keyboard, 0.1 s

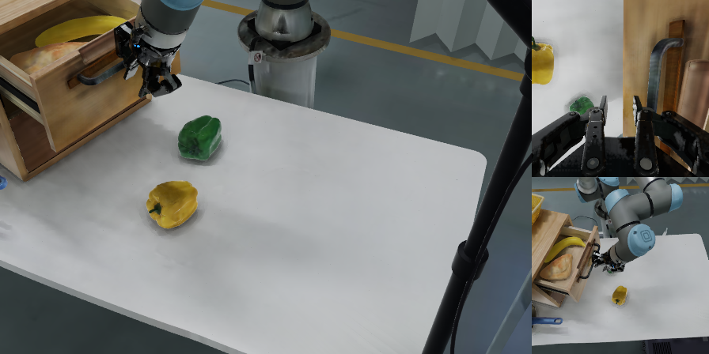R -217 678 854, -37 87 33, -65 -50 57, 36. Camera 929, 0 73 68, 100 0 0

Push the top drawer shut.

> a5 w4
